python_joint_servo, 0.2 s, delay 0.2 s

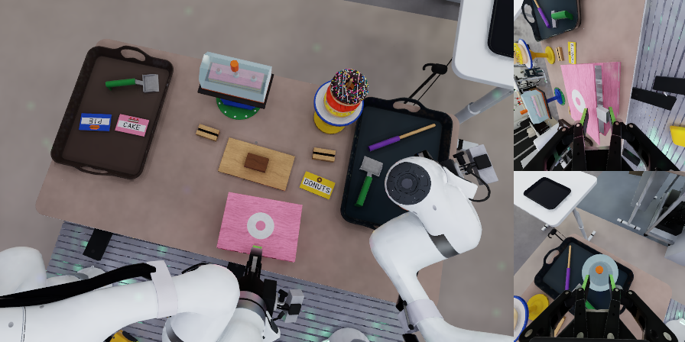R joints 40 -26 -27 -138 -53 117 99, 488 -458 216, 30 -49 -82, -86 -51 0, 45. L joints -63 -6 -16 -132 42 124 -15, 213 -72 146, 56 3 -83, -83 -4 -56, 46. Camera 232 -73 1048, 21 5 -98, 22 -98 0
right.servo_j([0.699, -0.447, -0.476, -2.412, -0.924, 2.041, 1.725])
right.gripper.move(0.045)
left.servo_j([-1.106, -0.103, -0.280, -2.309, 0.731, 2.166, -0.262])
left.gripper.move(0.046)

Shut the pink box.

right.servo_j([0.697, -0.446, -0.473, -2.412, -0.925, 2.040, 1.726])
left.servo_j([-1.108, -0.041, -0.295, -2.342, 0.865, 2.197, -0.412])
left.gripper.move(0.053)
